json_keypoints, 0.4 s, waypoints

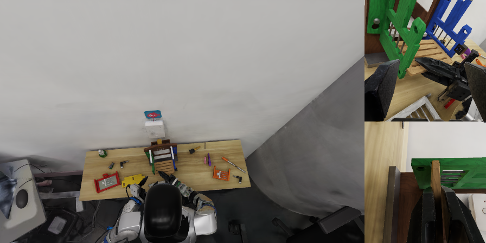R 246 62 73, 59 81 -1, 0 1 100, 6. L 190 101 133, 82 -53 -21, -44 -82 37, 63. Camera 30 -40 1205, 43 -2 -90, -1 -100 2
{"right": {"points": [175.6, -34.6, 73.8, 246.2, 62.3, 60.1, 246.2, 62.5, 86.1]}, "left": {"points": [91.5, 165.4, 158.3, 171.6, 67.3, 148.8, 208.2, 135.5, 118.1]}}

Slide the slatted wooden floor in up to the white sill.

{"right": {"points": [190.5, -33.5, 73.3, 260.2, 64.2, 63.1, 260.3, 64.2, 83.1]}, "left": {"points": [91.4, 165.0, 158.7, 171.9, 67.0, 148.9, 208.6, 136.7, 118.0]}}
